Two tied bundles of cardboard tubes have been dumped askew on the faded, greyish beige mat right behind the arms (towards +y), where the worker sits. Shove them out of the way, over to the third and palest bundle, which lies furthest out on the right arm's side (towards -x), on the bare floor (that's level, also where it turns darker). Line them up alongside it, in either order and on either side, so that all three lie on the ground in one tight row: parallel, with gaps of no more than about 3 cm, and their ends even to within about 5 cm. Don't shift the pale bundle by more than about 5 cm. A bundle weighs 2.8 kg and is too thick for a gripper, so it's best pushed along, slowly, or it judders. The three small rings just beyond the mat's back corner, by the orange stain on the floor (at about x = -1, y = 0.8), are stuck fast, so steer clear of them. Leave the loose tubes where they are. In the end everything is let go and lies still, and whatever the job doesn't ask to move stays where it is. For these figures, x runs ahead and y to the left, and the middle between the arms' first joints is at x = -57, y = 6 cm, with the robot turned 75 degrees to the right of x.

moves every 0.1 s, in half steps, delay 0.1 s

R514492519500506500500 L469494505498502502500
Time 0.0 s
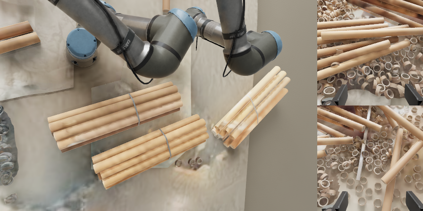C613 R596660418488587547597501524088 L462664384491588547597498523088

R527482539498510500500 L441490509498502504500
R556470567498518498500 L390484514493506507500
R575466581498524498500 L366484514493506509500
R610466590498530498500 L331488507489508511500
R629468590496532500500 L319494500489508511500
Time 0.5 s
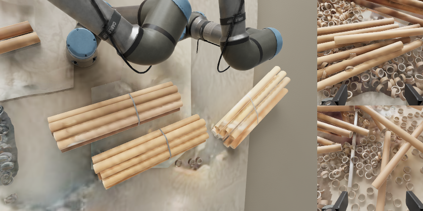C613 R607655430495588547599500512088 L442661387488589543598503520088

R652474576496532498500 L311502485487510511500
R657480564496532498500 L313508477487510511500
R665486541498530498500 L315516459487512511500
R668488527498530500500 L316520451487512509500
R670490503498528500500 L323524434487512507500
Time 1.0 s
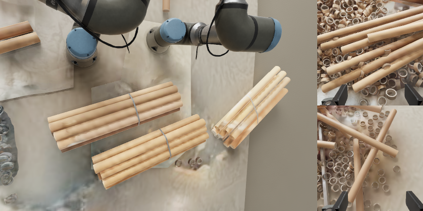C613 R642650445507589545599499487088 L400663381483592535598513511088

R671490491498528500500 L328528426487510507500
R667492469498528500500 L336534407485512507500
R665492456498528502500 L343536398485512507500
R658492438498528502500 L356536383486514505500
R655492428498526502500 L365538373486514505500
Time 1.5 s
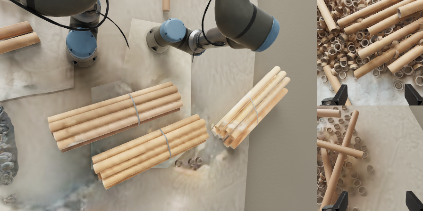C613 R680648440517590541593499465088 L362670362481595527598519500088

R645492411498526500500 L378538359484514503500
R637492400498526500500 L389536350484514503500
R625490385498526500500 L408532337484514501500
R618488376498526502500 L421530330486516499500
R604486365498524502500 L442524320486516499500
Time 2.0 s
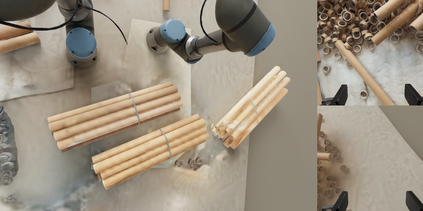C613 R712646417525590535584498446088 L336678328482597517597520486088

R597488358498524502500 L456520315486518497500
R584488351498524500500 L483510312486518497500
R578486348500526500500 L497504311486518495500
R564486343500526500500 L521494313486518495500
R559482339500526500500 L533490314487520493500
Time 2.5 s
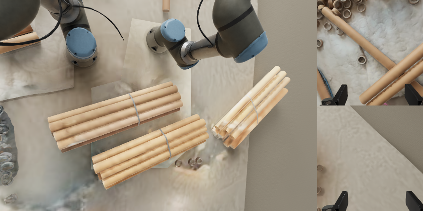C613 R733643384530591528571498430088 L330680285486599508594516471088

R547486336500526502500 L552486318489520491500
R541482335500526502500 L560482321491520491500
R529486332500526502500 L572484324493520489500
R521486331500524500500 L578482328493520491500
R509486330500526500500 L589482333493520489500
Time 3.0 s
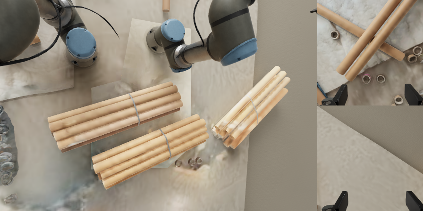C613 R743640346534591521555499417088 L343677244494600502589506455088

R501482329500526500500 L597482338495520490500
R489482330500526500500 L608476347497520488500
R481484330500526500500 L616478352499522488500
R469486333500526500500 L625478359499522488500
R461482334500526500500 L631480363501522488500
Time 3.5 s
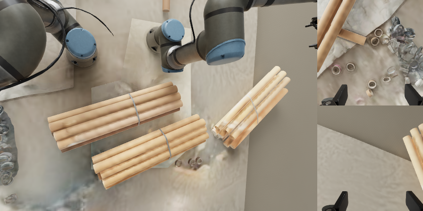C613 R741637306538592514537499407088 L367672208503600499581497441088

R448484337500526500500 L642478374503522488500
R442482338502526500500 L645474380505522488500
R430486343502528500500 L654476391507522489500
R423482347502528500500 L658474398507522489500
R413486356500528500500 L667478411509522489500
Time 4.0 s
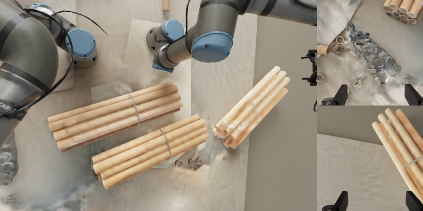C613 R728633269540592506516500401088 L401667180513599501568492427088

R406482359500526500500 L668474419509522491500
R397484368500526500500 L675474431513522491500
R391482372500526500500 L678470440513524493500
R397486392500524500500 L667472455514522495500
R404486407500522498500 L652478465514520495500
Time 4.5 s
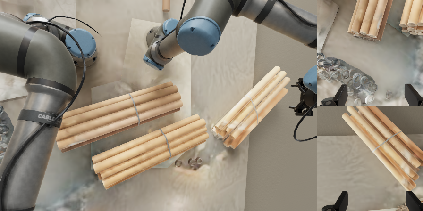C613 R706630238540592498495500400088 L440661163520598507554495416088

R427492435500516500500 L614480480510514497500
R442492451500512500500 L585488488508510497500
R472494477 L541496496504506500500
R487498489 L516496497
hold
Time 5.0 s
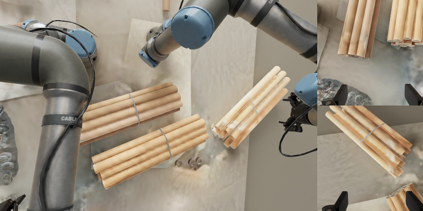C613 R692628226540591493484500401088 L461658159523597512545500411088

hold
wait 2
R504514482498490504500 L507510493
R507530464495478508500 L513522485500498500500
R510554431489460513500 L523540472
R512568415486450517500 L527550464500496500500
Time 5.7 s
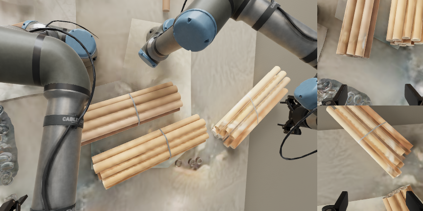C613 R693631221538593495494497400088 L463660157523597512546500411088

R511586395486438519500 L538564455
R510594390488434521500 L542572452500496502500
R502602388490432519500 L549580450500496502500
R496604393492432517500 L551582450500494502500
R487608396495432516500 L554586455
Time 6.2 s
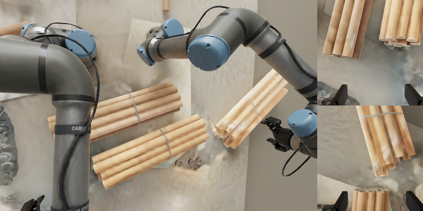C613 R695652198524597502543491410088 L472675147521597512548500412088

R483612398497432516500 L556586459500496502500
R475614403501434512500 L558588463500496502500
R470616407505434510500 L557588465500494502500
R466618413507434509500 L559588469
R463620414507434509500 L561588473500494502500
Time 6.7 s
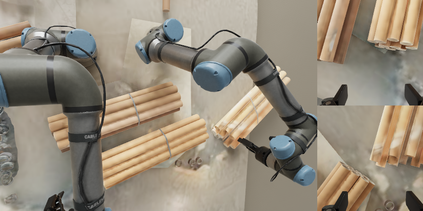C613 R690677176511599511584497446088 L485694138520597512552500414088

R455622420509434507500 L562590479
R451622423512436505500 L562590481498494502500
R446624431514436501500 L559586487
R444624435514438499500 L559584491500496502500
R445616445514444497500 L549572496500496502500
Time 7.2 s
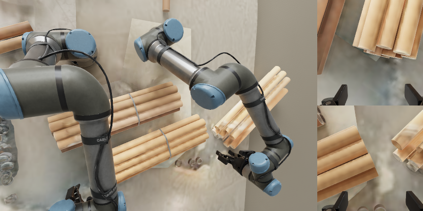C613 R679705159499597522600502495088 L499714133518598512555500416088

R450604451514450497500 L543562496
R461578464512462499500 L530546497
R470560471508470499500 L524536498
R483530486504486500500 L512520501
R493514493 L506510503
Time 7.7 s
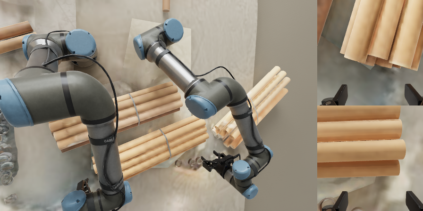C613 R670724150492595530596500528088 L506725132517598511556500417088

L502504502
hold
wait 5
R500522500504500500500
R500544500508500503500
R498572502512500503500
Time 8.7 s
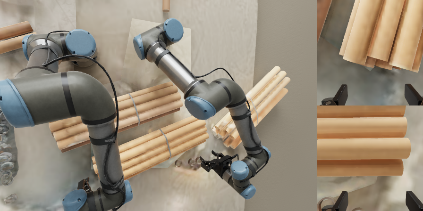C613 R669729149490594532596500529088 L507726133517598512556500417088

R496584502514500503500
R495592506516500503500
R497594506516500505500
R497592512516500505500
R495592516518500506500
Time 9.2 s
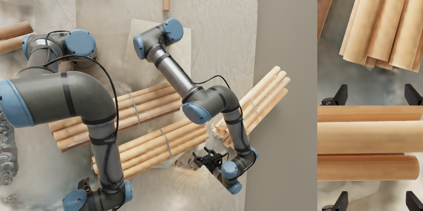C613 R669747150487590541596500529088 L507726133517598512556500417088

R491572529514500503500
R489554537508500503500
R489524537
R494502526
R496490520500498498500
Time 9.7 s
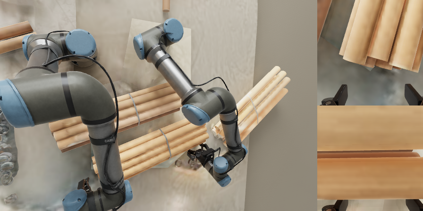C613 R666761157485586548596500529088 L507726133517598512556500417088

R498492520
R498492522500496498500
R498492522498496500500
R498492522500494500500
R498492522
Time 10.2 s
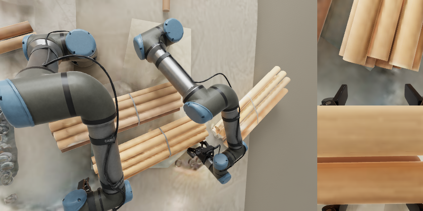C613 R666760161484586548595500531088 L507726133517598512556500417088

R496492520500496500500
R496492522498496500500
R496492520
R496492522500496500500
R496494522500496500500
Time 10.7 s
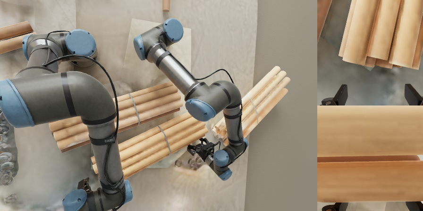C613 R665759166483586547594500534088 L507726133517598512556500417088

R496494522500494500500
R496492522
R496492520500496498500
R496492522500496498500
R496494520
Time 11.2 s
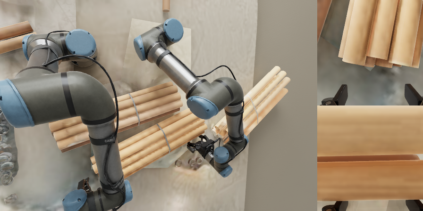C613 R663759171482586547593500537088 L507726133517598512556500417088

R496492522500496500500
R494492520
R494492522500494500500
R494492522
R494492522500494500500
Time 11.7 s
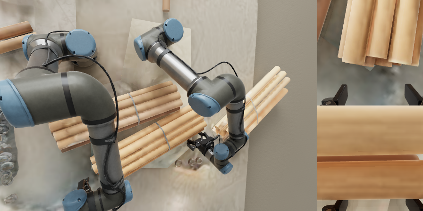C613 R663758175480586546592500540088 L507726133517598512556500417088

R494492522
R492492521500496500500
R492492521500496500500
R492492521
R492494521500496500500
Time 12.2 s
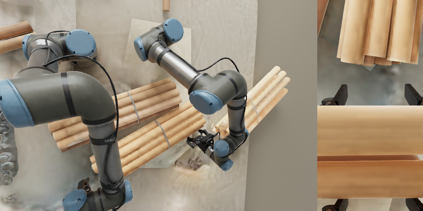C613 R661758180479586546590500543088 L507726133517598512556500417088

R495494516
R497494508
R498494502
R498496502
R498496502
R498496502
R498494502
R498496502
R498496502
R498496502
R498494502
R498494502
R498496502
R505478488 L500520502
R512460475 L502538504
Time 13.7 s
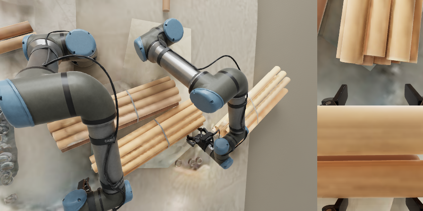C613 R661757182478586545590500544088 L507726133517598512556500417088

R515424467 L501560508
R500500500 L500500500
R500500500 L500500500
R488554525 L500488498
R507492495 L500510502
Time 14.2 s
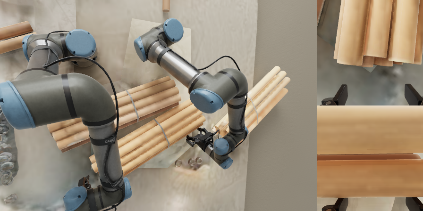C613 R661757181478586546590500544088 L507731133517598512556500417088

R500506504
hold
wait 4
L500520502
L500540504
L502566504
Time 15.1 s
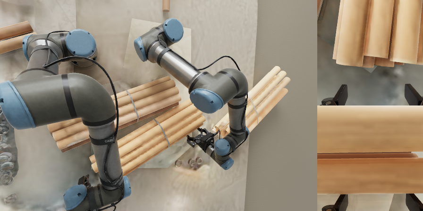C613 R661757181478586545590500544088 L507733134517598512556500417088

L502576504
L513562507
L523542512
L527518512
L521506510
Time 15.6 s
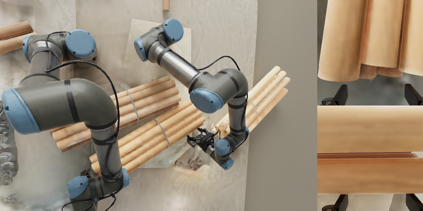C613 R661757181478586545590500544088 L510747136517598512556500417088

L519494508
L521492508
L521494510
L519494510
L521494512
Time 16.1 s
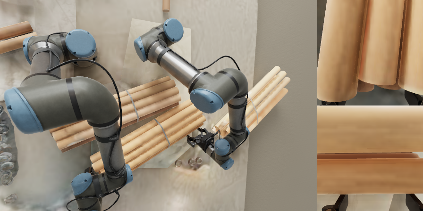C613 R661757181478586545590500544088 L514746138517598512556500417088

L521494512
L523494512
L523494510
L523494510
L521494510
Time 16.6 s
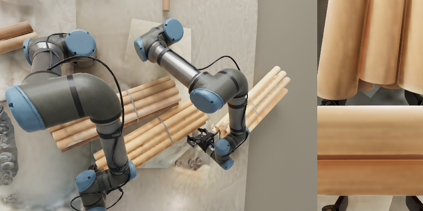C613 R661757181478586545590500544088 L518745140517598512556500417088

L521494512
L521494512
L523494512
L523494510500502500500
L523494510
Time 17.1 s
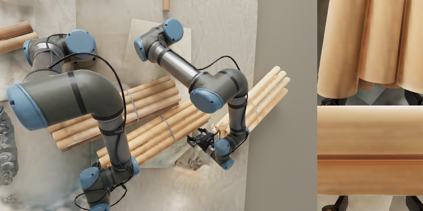C613 R661757181478586545590500544088 L522745143517598512556500417088

L523494510
L523494512
L523494510
L523496510
L523496510
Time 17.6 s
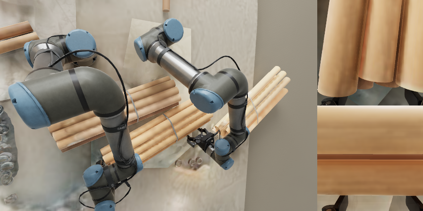C613 R661757181478586545590500544088 L527744145517598512555501417088

L523496512
L523494512
L521494510
L521494510498502498500
L523496510
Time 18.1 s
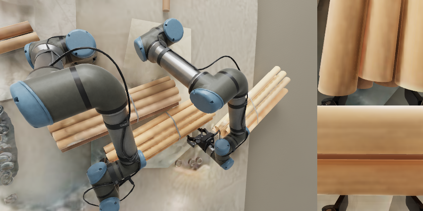C613 R661757181478586545590500544088 L531744148517598512555501416088

L525494510
L523494510
L521494510
L523496510
L523496510
